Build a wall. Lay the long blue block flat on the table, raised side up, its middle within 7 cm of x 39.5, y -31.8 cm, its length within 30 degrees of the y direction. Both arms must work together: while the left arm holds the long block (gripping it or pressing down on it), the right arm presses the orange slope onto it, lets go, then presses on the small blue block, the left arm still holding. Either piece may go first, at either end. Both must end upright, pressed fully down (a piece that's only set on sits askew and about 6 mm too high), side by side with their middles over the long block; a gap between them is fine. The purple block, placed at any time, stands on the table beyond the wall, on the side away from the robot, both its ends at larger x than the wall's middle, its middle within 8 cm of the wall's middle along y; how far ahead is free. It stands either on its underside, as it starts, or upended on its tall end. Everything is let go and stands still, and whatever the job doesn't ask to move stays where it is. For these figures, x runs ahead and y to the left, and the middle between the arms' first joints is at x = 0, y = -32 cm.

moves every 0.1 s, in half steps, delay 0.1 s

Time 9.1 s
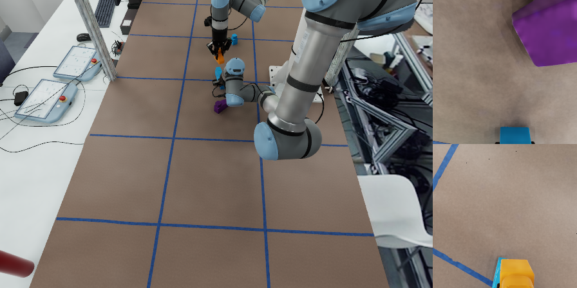C556 R505723541500600500592500540028 L510746516485582555404501474032

R517544410500526500490
R517546424500516500490
R513534447500508500490
R509522467
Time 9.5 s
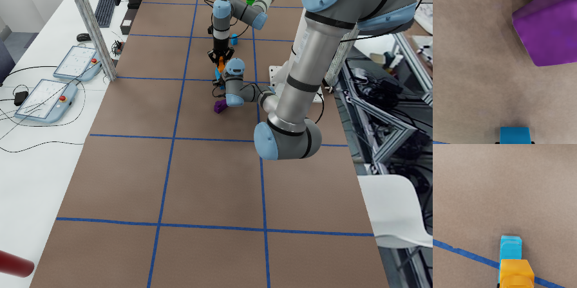C556 R507728530500600501596500527028 L510746516485582556404501474032

R504512482
R503506492
R502502496
hold
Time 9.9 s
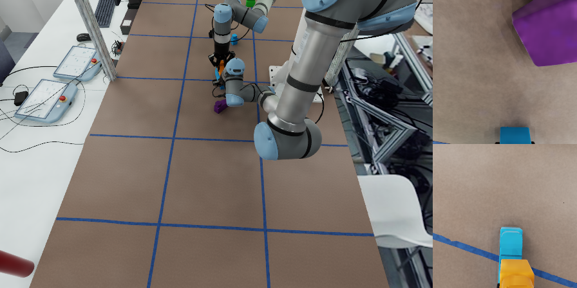C556 R508730527500600501597500526028 L510746516485582556404501474032

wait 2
R496504500
R494506503498502500490
R494510503
R494512503
R494514505
R495512507
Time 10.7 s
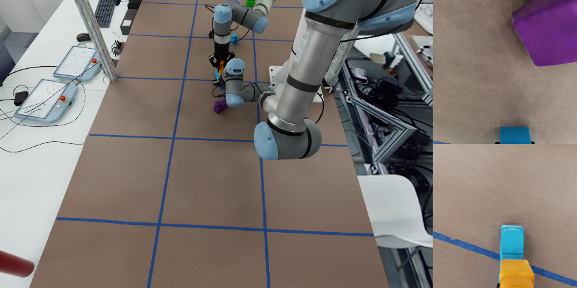C556 R508731526500600500597500526028 L510746516485582556404501474032

R497510506
R497510506
R497510506
R496510504
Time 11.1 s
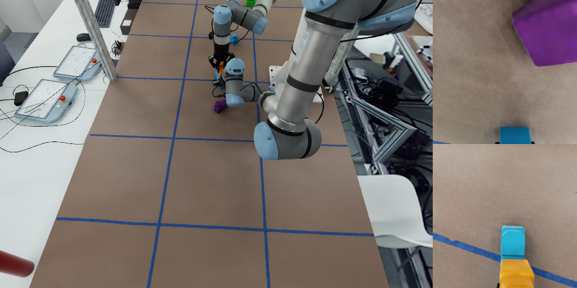C556 R507732526500600499597500526028 L510746516485582556404501474032

R498510504
R498512504
R498512504
R500514504
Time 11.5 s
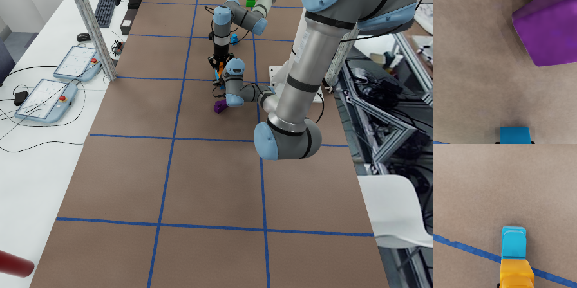C556 R507733526500600499597500525028 L510746516485582556404501474032

R501516506
R501516506
R503516506
R503514506
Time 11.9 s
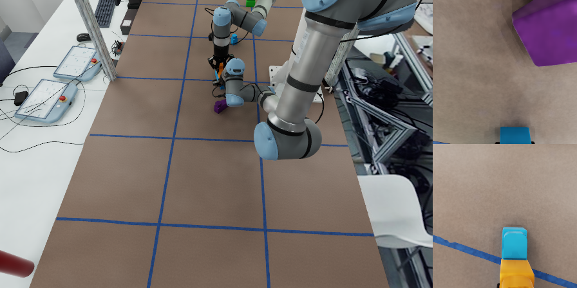C556 R507734526500600499597500525028 L510746516485582556404501474032

R501512506
R501512506
R501512506
R500512504
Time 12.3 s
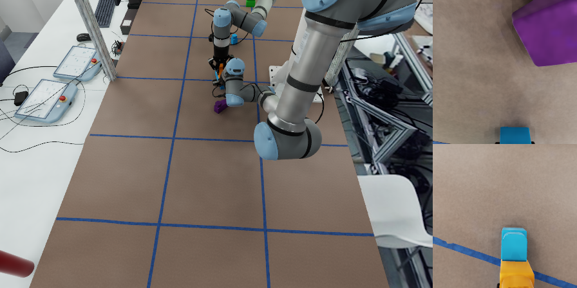C556 R507736526500600499597500525028 L510746516485582556404501474032

R500512504
R500512504
R500512504
R500512504
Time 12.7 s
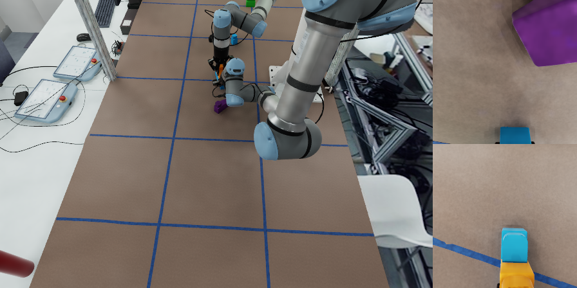C556 R507737526500600499597500525028 L510746516485582556404501474032

R503510506
R502510504
R502510504
R502508504
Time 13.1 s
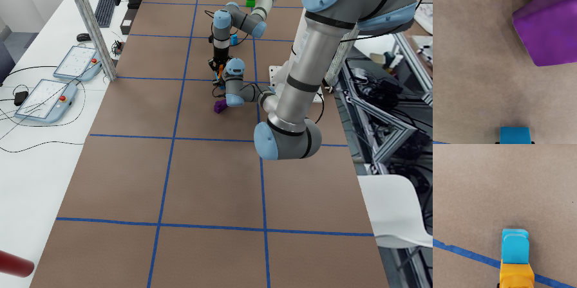C556 R507737527500600499597500525028 L510746516485582556404501474032

R502508504
R502510504
R502510504
R504510504
R500500500
hold
R500498502
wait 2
R500502502
R502504504
R502504502500500500535
R502504502500500500535
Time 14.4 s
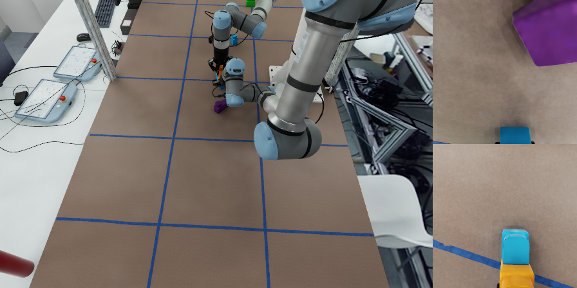C556 R507738527500600500597500525028 L510746516485582556404501474032

R502504502500500500535
R502504502500500500535
R502476504500500500533
R500446504500500500516
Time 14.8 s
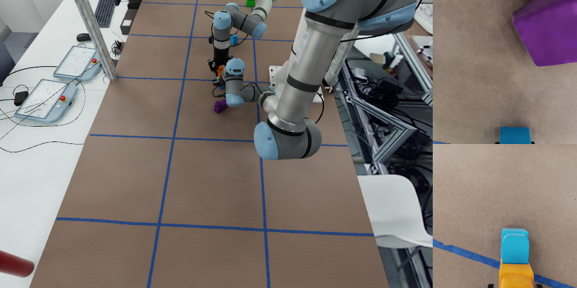C556 R507738526500600499597500525062 L510746516485582556404501474032

R506404525
R511372549500498500500
R523386594500494500500
R537412635500492500500
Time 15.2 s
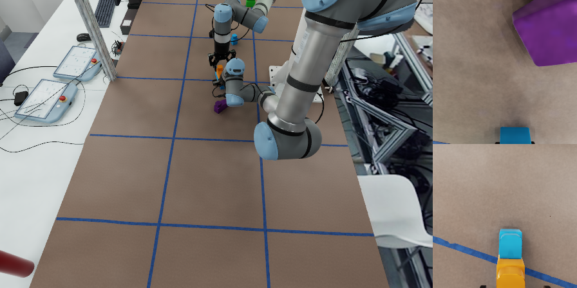C556 R508729529500600499597500526062 L510746516485582556404501474032

R548446666500490500500
R554470686500488500500
R557484695500488500500
R560492699502486500500
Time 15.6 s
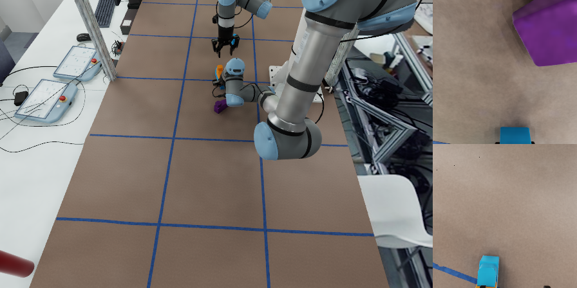C556 R514721550500600499595500530062 L510746516485582556404501474032

R560494701502486500500
R560496701500486500500
R560496701500486500500
R560498701500488500500
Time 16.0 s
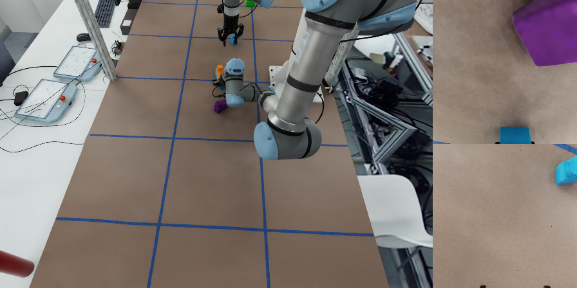C556 R521721574500600500593500535062 L510746516485582556404501474032

R562498701500488500500
R562498701500488500500
R553496676500488500500
R547496652500490500500
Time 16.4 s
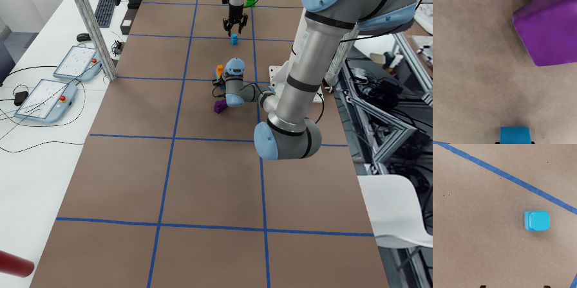C556 R528721595500600500592500540062 L510746516485582556404501474032

R532496605500492500500
R520496566
R509496535
R504496518
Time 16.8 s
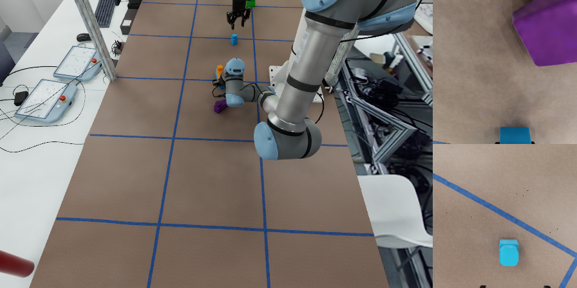C556 R533721609501600500590499543062 L510746516485582556404501474032

R501496508
R498498504
hold
hold
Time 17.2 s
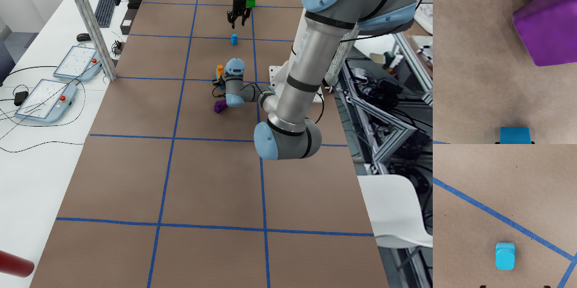C556 R533721611501600500590499543062 L510746516485582556404501474032

hold
R487528507500502502500
R475558512
R471580515
R471592515
R479586510
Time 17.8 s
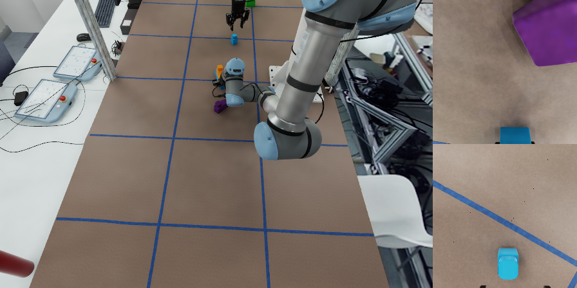C556 R530728612500600500590500543062 L510746516485582556404501474032

R486578505
R494572503
R496566500
R498562498498502500495
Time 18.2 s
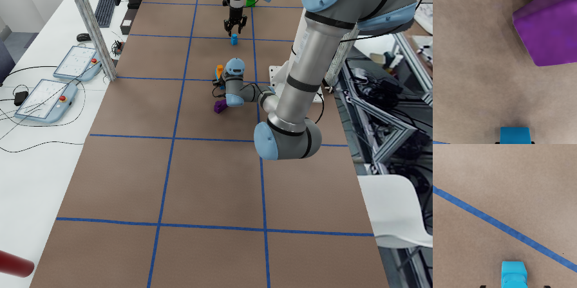C556 R529736613500600500590500543062 L510746516485582556404501474032

R500558498498502500495
R500548498500502500490
R500538498500500500490
R500524498500500500492
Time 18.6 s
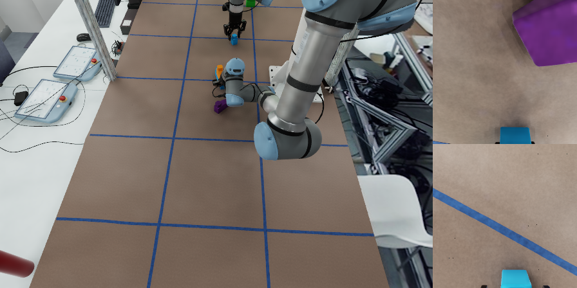C556 R529744613500600500591500542058 L510746516485582556404501474032

R500516498500500500495
R500508498
R502504498
hold
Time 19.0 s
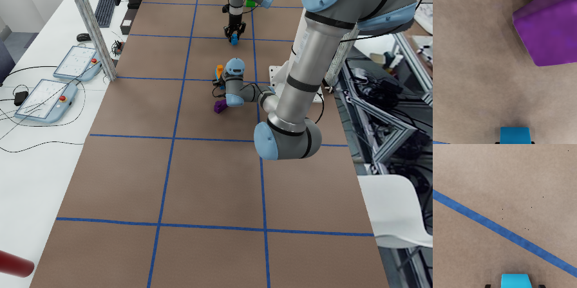C556 R529745614500600500591500542053 L510746516485582556404501473032

hold
hold
R500502498500500500460
R500502498500500500460
R500500498500500500460
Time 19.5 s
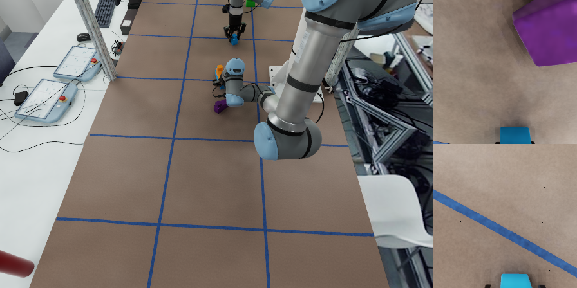C556 R529746613500600500591500542053 L510746516485582556404501473032

hold
R500500498500500500460
R500500498500500500469
R500472498500500500469
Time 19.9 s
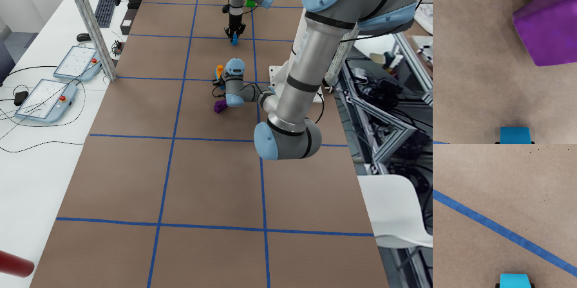C556 R529746613500600500591500542031 L510746516485582556404501473032

R500442498500500500469
R495394486
R490354477
R472360434500504500490
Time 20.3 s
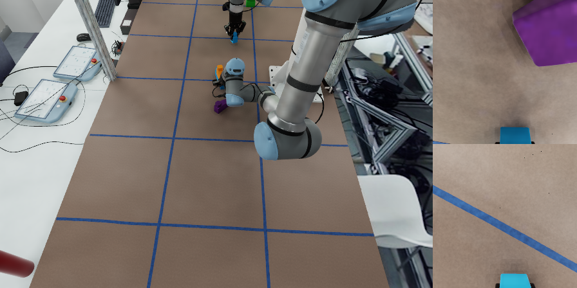C556 R528738612500600500591500542031 L510746516485582556404501473032

R455376392500508500490
R440414353500512500490
R431444328500514500490
R426466312500514500490
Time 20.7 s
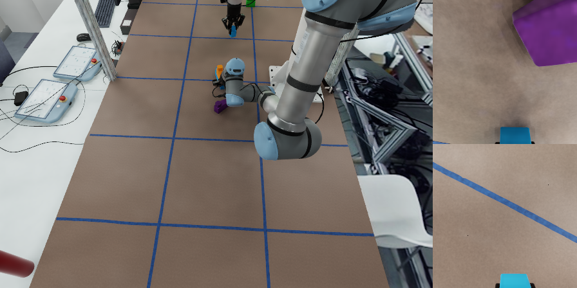C556 R524725601500600500592500540031 L510746516485582556404501473032

R421482307500514500490
R420488301500514500490
R420492299500514500490
R422494299500514500490
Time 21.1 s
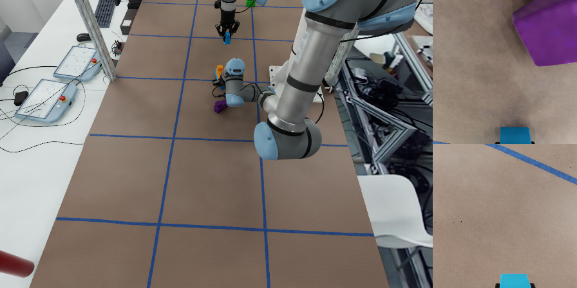C556 R515722578500600500594500534031 L510746516485582556404501473032

R422496299500514500490
R438514315500512500490
R452534332500510500490
R471544370500508500490
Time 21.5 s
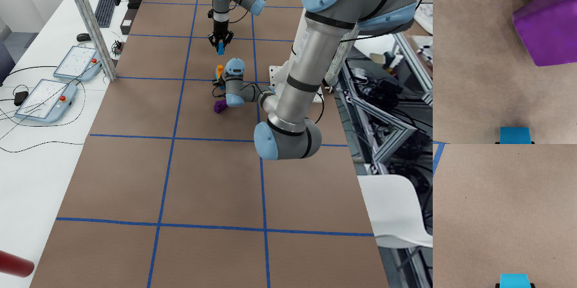C556 R505723552500600500596500528031 L510746516485582556404501473032

R487550403
R496540438
R499526464
R500516482
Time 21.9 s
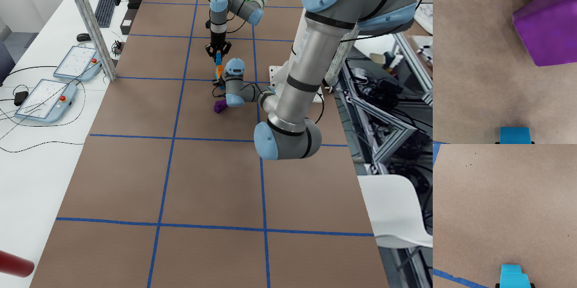C556 R503728541500600500597500526031 L510746516485582556404501473032

R499508492
R500504496
hold
hold
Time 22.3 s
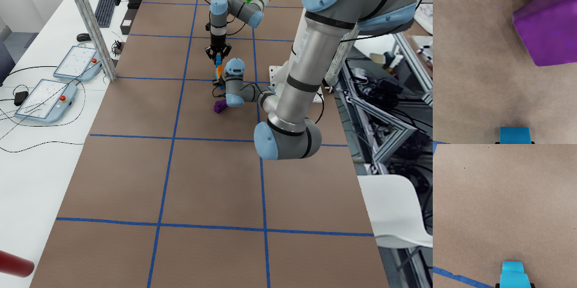C556 R503730540500600500597500526031 L510746516485582556404501473032

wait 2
R502504496
R503508494500498500490
R505512493
R503514494
R504512496
R502510498
R502508500
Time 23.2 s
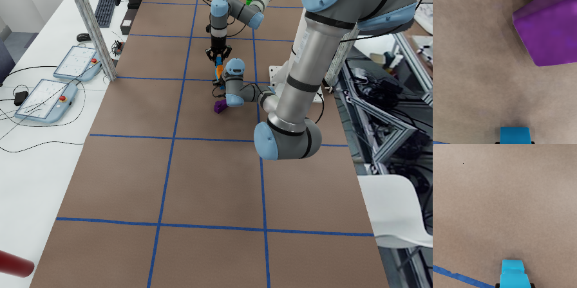C556 R504731539500600500596500526031 L510746516485582556404501473032

R500508500
R500508500
R500508502
R500508502
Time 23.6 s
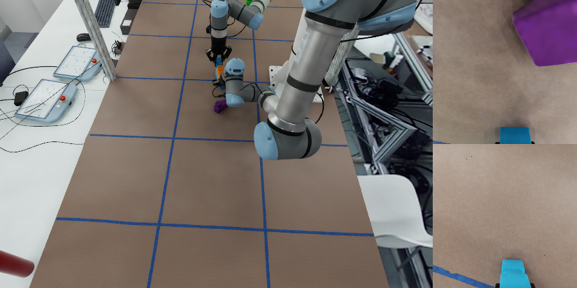C556 R504732539500600500596500527031 L510746516485582556404501473032

R500510502
R500512502
R500514504
R500514504
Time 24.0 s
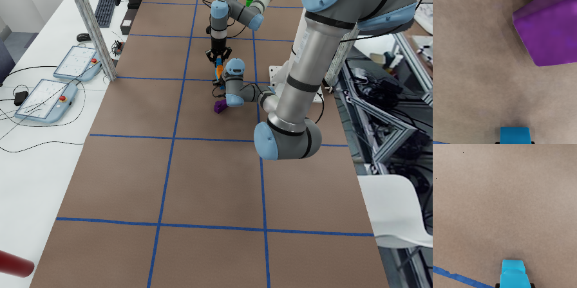C556 R504733539500600500596501527031 L510746516485582556404501473032

R502514504
R503514506
R503512506
R503512506
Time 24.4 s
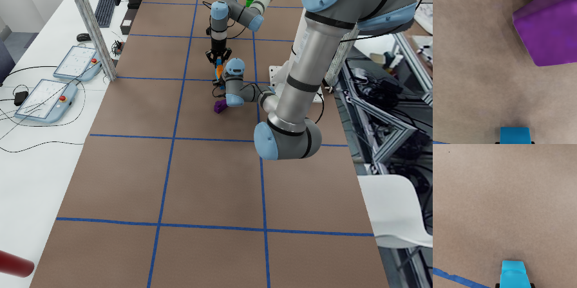C556 R504734539500600500596501527031 L510746516485582556404501473032

R500512504
R500512504
R500512504
R500510504
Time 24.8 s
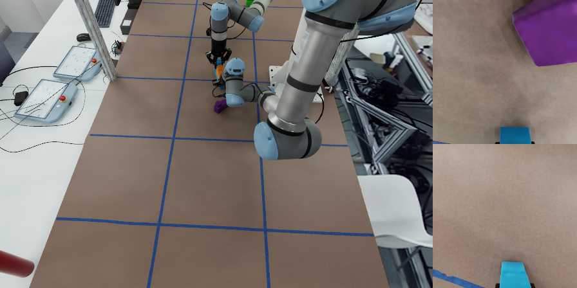C556 R504735539500600500596501527031 L510746516485582556404501473032

R500510504
R501510506
R503510506
R503510506
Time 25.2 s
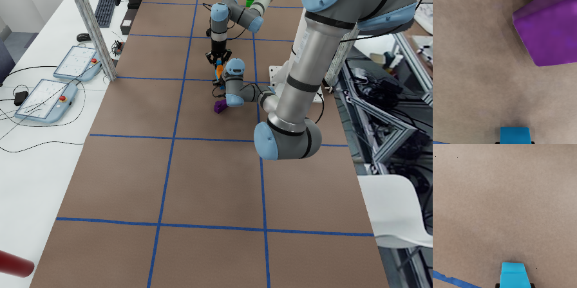C556 R504736539499600499596501527031 L510746516485582556404501473032

R503510506
R503510506
R503510506
R503512506
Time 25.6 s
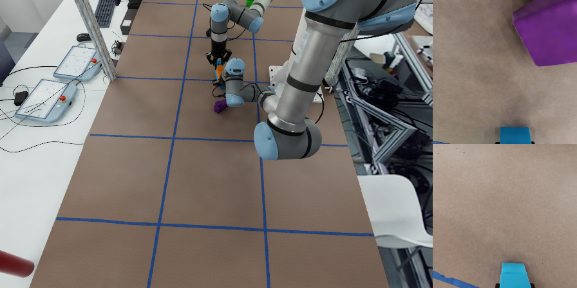C556 R504737539499600499596501527031 L510746516485582556404501473032

R503512506
R503510506
R503510506
R503512506
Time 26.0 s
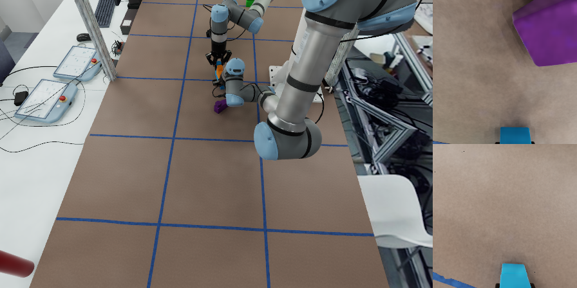C556 R504738539499600499596501527031 L510746516485582556404501473032

R503510506
R500500500
hold
hold
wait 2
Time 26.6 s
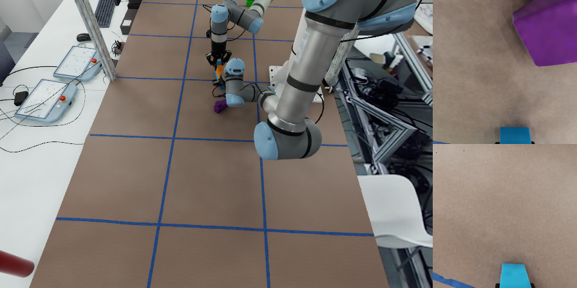C556 R504738539499600500596501527031 L510746516485582556404501473032

hold
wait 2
R500500502
R500502502498500500531
R500502502498500500531
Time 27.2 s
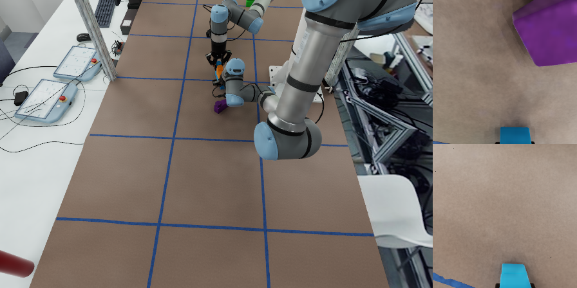C556 R504738539500600500596500527031 L510746516485582556404501473032

R500502502498500500531
R500500502498500500531
R500474502500500500531 L502502498500500500530
R500448500500500500514 L502502498500500500530
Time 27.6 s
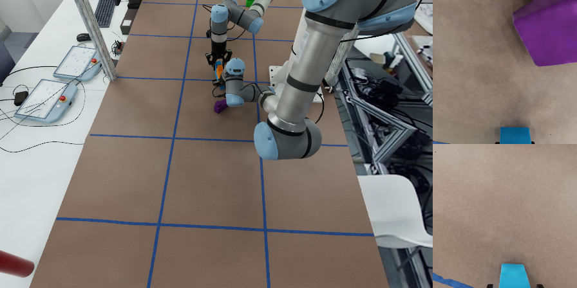C556 R504738539500600499596500527056 L510746516485582556404501473032

R499406514 L502502498500500500530
R500372524 L502500498500500500530
R504368562 L503472488500500500522
R510378600 L504442480500500500507
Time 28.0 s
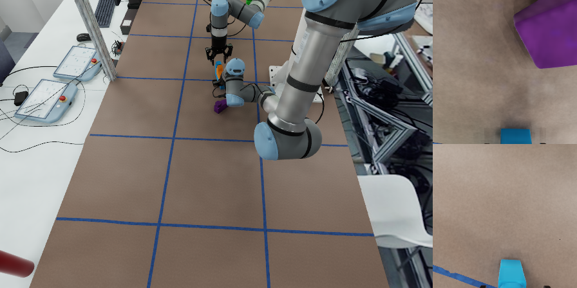C556 R504726540500600499596500527062 L511746516485582555404501473062

R514408639 L510394459496506500500
R516432665 L512354441492514499500
R517448679 L515362424478538498500
R520458685 L518382412463560496500
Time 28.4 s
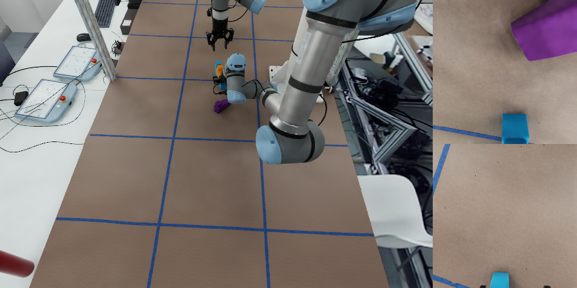C556 R506715557500600499596500527062 L512734511488583554403500477062

R520464689 L517416408454580498500
R520466689 L517444408446592501500
R518470667 L515460408444598505500
R514474643 L514470412443600510500
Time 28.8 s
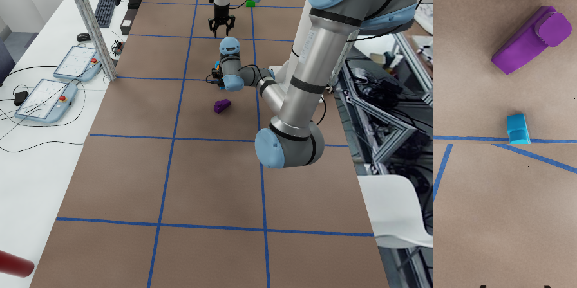C556 R508712577500600499596500527062 L514726501501592540400499505062

R510482600 L512474412445600515500
R506488562 L512476412446602521500
R503492534 L508480421454590523500
R502496516 L510484433462578524500
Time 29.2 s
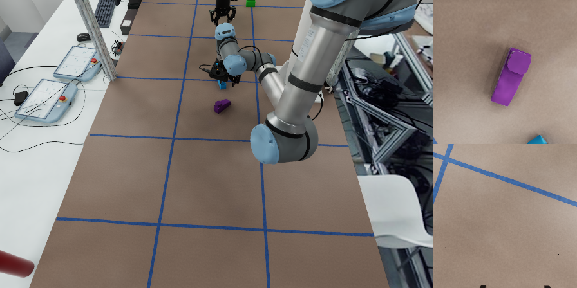C556 R510709591500600499596500527062 L515723489506599512413499550062

R499498508 L508488453473554517500
R498498504 L505490471483534512500
L503492486491520507500
L501494494496510502500
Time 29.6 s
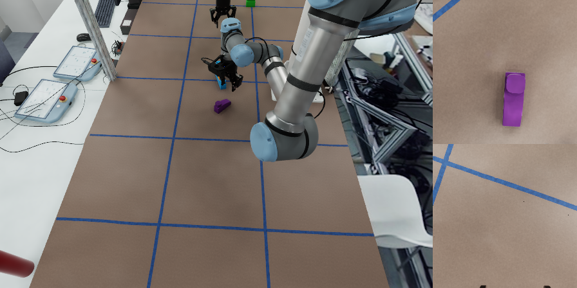C556 R510709592500600499596500527062 L516722484501600501425500567062

L500494498
L500496500
L500496502
L500496502
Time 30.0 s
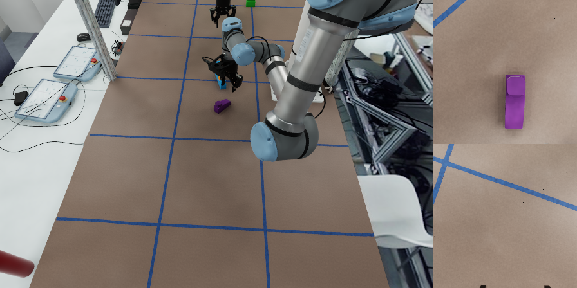C556 R510709592500600499596500527062 L516722483500600499427501569062

L500496502
L500496502
L498496502
L498496502
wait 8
L487524487
L472546477
L459568468
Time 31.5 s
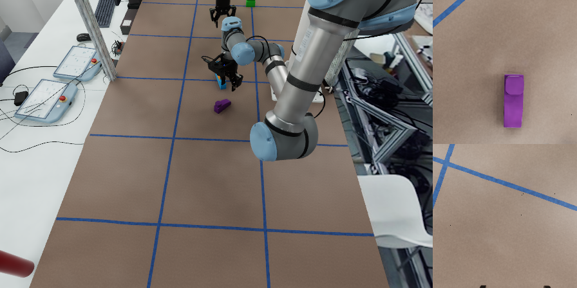C556 R509709592500600499596501527062 L515722483500600500428500569062

L450582461
L459584466500502500500
L467580473
L480574482
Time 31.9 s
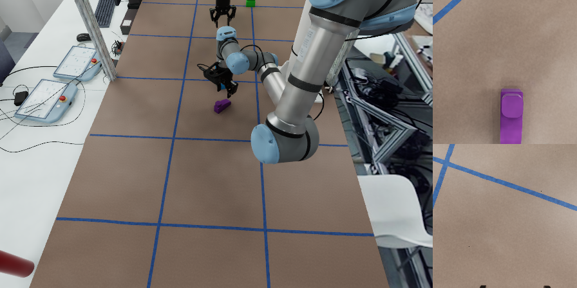C556 R510709592500600499596500527062 L510731479500600500428500569062

L489568489
L493562493
L500560496
L502558498498500500495
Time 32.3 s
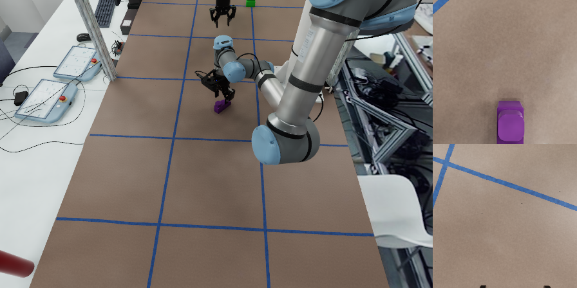C556 R510709592500600499596500527062 L508739478500600500428500570062

L502556498498500500495
L504546498498500500490
L502538500500500500490
L502526500500500500495
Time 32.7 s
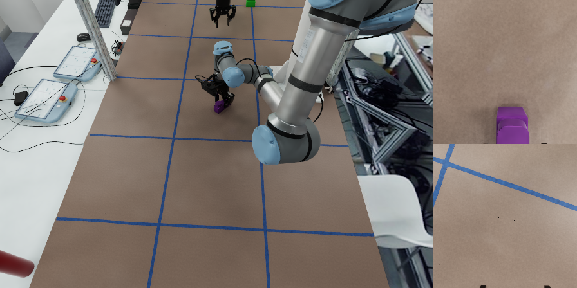C556 R510709592500600499596500527062 L508744478500600500428500570057

L502518500500500500495
L504510500
L504508500
L504506500
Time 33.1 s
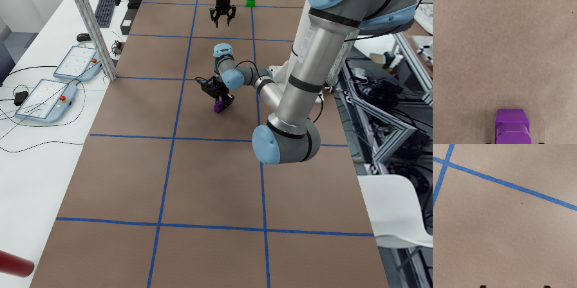C556 R510709592500600499596500527062 L508746478500600500428500570052

L504506500
L504504500
L502504500
L502504500
L502504498
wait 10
L500500502500500500460
L500500502500500500460
